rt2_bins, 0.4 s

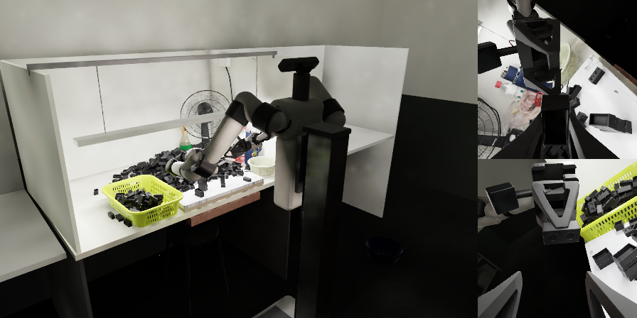R 443 -33 182, -12 99 -8, 80 5 -60, 57. L 453 43 188, 0 -97 -25, -57 20 -80, 21. Camera -848 990 753, 72 -60 -34, -64 -77 0

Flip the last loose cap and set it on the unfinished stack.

0 121 111 129 97 112 141 90 128 144 122 163 121 117 211
